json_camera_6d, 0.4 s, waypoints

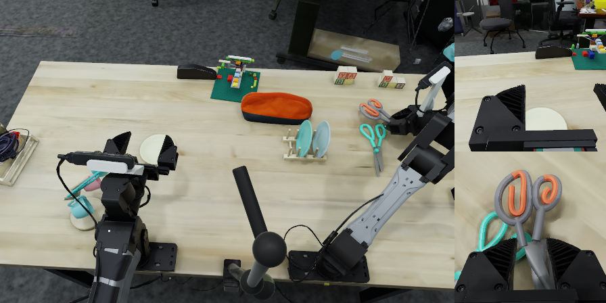R 527 -105 1032, -48 -12 87, 76 -54 35, 37. L -211 -38 832, 9 -83 55, 99 10 -2, 93. Camera 869, 0 -53 -85
{"right": {"position": [0.527, -0.105, 1.032], "rotation": [-0.433, -0.831, -0.348, 0.764, -0.544, 0.349], "gripper": 0.037}, "left": {"position": [-0.211, -0.038, 0.832], "rotation": [0.039, -0.550, -0.834, 0.995, 0.099, -0.018], "gripper": 0.093}}

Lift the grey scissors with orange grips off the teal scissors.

{"right": {"position": [0.504, -0.149, 0.991], "rotation": [-0.491, -0.808, -0.325, 0.754, -0.581, 0.306], "gripper": 0.000}, "left": {"position": [-0.211, -0.038, 0.832], "rotation": [0.039, -0.549, -0.835, 0.995, 0.099, -0.018], "gripper": 0.093}}
